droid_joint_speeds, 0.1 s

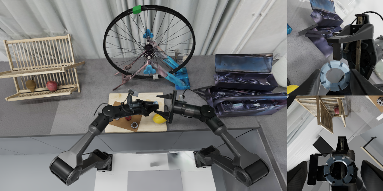R joints 23 60 -46 89 47 40, 207 -24 254, 33 93 -15, -72 14 -68, 72. L joints -33 65 -55 -77 42 43, 201 -5 255, 26 -94 -24, -69 -35 64, 36. Camera -125 47 904, 51 0 -86, -3 -100 -2

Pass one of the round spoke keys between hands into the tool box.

[-0.01, 0.01, -0.01, 0.00, 0.02, 0.00, 0.27, 0.00, 0.00, 0.00, 0.00, 0.00, 0.00, 1.00]
